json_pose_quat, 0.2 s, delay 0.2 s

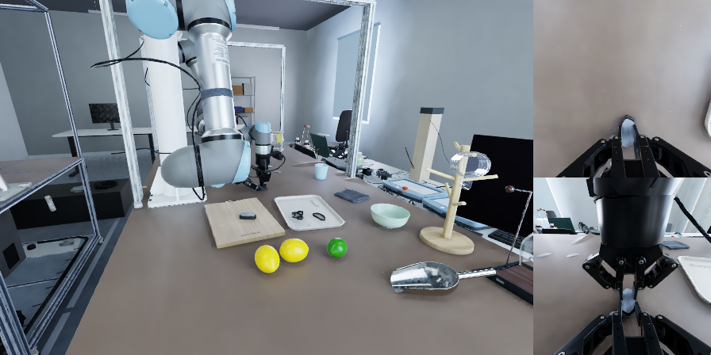R 383 -65 17, 81 12 -57, 14 -99 -1, 29. L 414 -60 24, 0 0 -100, 15 -99 0, 25. Camera 49 -1247 464, 29 91 -31, 95 -31 0
{"right": {"position": [0.383, -0.065, 0.017], "rotation": [0.038, -0.885, -0.061, -0.461], "gripper": 0.029}, "left": {"position": [0.414, -0.060, 0.024], "rotation": [0.001, -0.997, -0.076, 0.000], "gripper": 0.025}}

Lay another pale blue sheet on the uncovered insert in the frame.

{"right": {"position": [0.383, -0.066, 0.015], "rotation": [0.037, -0.885, -0.062, -0.460], "gripper": 0.000}, "left": {"position": [0.413, -0.061, 0.022], "rotation": [0.002, -0.997, -0.077, 0.000], "gripper": 0.004}}
